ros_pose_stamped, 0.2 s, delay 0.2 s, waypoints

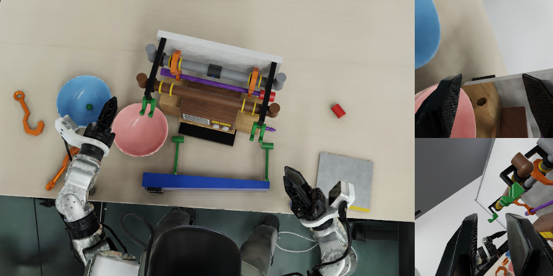R 215 -138 214, 55 66 52, 75 -12 -65, 25. L 334 246 129, 97 -9 -22, 17 -36 92, 56. Camera 77 -5 940, 26 3 -97, 13 -99 0
right_pose: {position: {x: 0.2149, y: -0.1375, z: 0.2145}, orientation: {x: -0.492, y: -0.006, z: -0.564, w: 0.663}}
right_gripper: {position: 0.0249}
left_pose: {position: {x: 0.3339, y: 0.2456, z: 0.1293}, orientation: {x: 0.660, y: 0.418, z: 0.493, w: 0.383}}
left_gripper: {position: 0.0559}

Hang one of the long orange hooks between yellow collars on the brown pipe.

right_pose: {position: {x: 0.1735, y: -0.1125, z: 0.1883}, orientation: {x: -0.502, y: -0.050, z: -0.604, w: 0.617}}
right_gripper: {position: 0.0241}
left_pose: {position: {x: 0.3146, y: 0.2927, z: 0.1186}, orientation: {x: 0.707, y: 0.400, z: 0.492, w: 0.313}}
left_gripper: {position: 0.0565}
